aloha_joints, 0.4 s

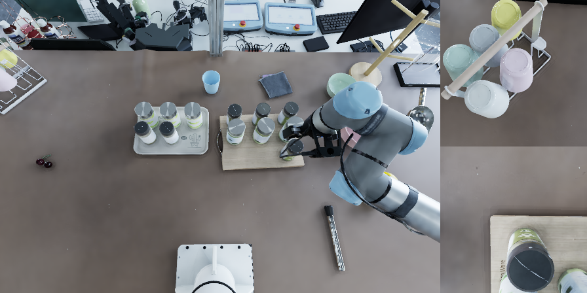R joints 43 -73 113 -89 111 -125, 471 -302 150, 14 1 -99, -5 100 0, 88. L joints -90 -102 -78 -106 -129 -18, 632 841 245, 21 11 -97, 13 -99 -8, 88. Camera 197 -10 814, 34 -2 -94, -1 -100 1
[-1.578, -1.779, -1.367, -1.850, -2.248, -0.314, 1.00, 0.749, -1.270, 1.971, -1.560, 1.941, -2.174, 1.00]

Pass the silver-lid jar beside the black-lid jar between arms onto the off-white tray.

[-1.578, -1.779, -1.367, -1.850, -2.248, -0.314, 1.00, 0.889, -1.067, 1.842, -1.797, 1.997, -1.557, 1.00]
